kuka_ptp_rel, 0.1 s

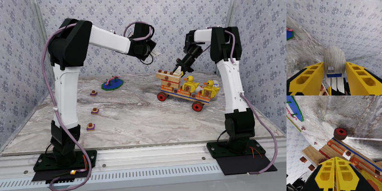R joints 4 130 118 -87 -39 17, 402 -165 125, -16 62 -76, -32 -77 -56, 0. L joints -45 104 81 6 -29 -66, 447 -15 267, 94 -23 -25, 8 -58 81, 47. Camera -441 78 510, 86 -8 -50, -9 -100 0

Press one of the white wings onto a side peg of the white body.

R: PTP_REL {A1 -0.03, A2 0.09, A3 0.17, A4 -0.09, A5 0.02, A6 -0.03}
L: PTP_REL {A1 -3.42, A2 0.52, A3 -3.43, A4 5.63, A5 -1.96, A6 -3.72}
L: GRIP(0.5)
